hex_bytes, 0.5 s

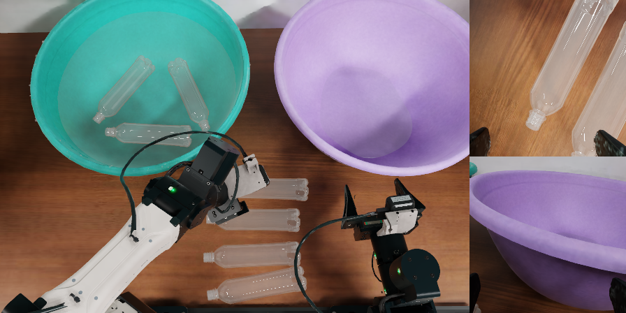R 253 731 224, -11 9 99, 99 -6 11, 93. L -19 766 241, 33 87 37, 40 23 -89, 70. Camera 900, -2 93 37, 100 2 0

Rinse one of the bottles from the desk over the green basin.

8008008008008008000009FA80B9355CA62AAA93F9
